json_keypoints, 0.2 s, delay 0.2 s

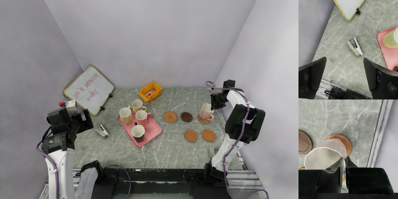R 422 -440 108, 45 4 -89, 9 -100 0, 6. L 209 385 244, 77 28 -58, 35 -94 0, 87. Camera -120 8 816, 66 2 -75, 1 -100 -1
{"right": {"points": [367.5, -444.4, 215.4, 420.3, -426.8, 108.3, 422.7, -452.4, 108.3]}, "left": {"points": [117.2, 351.1, 313.7, 227.4, 335.1, 244.2, 190.6, 435.1, 244.4]}}

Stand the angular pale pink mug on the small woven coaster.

{"right": {"points": [370.3, -445.9, 205.0, 426.5, -429.5, 99.8, 428.5, -449.4, 99.7]}, "left": {"points": [117.3, 351.1, 313.8, 227.5, 335.1, 244.2, 190.5, 435.1, 244.4]}}
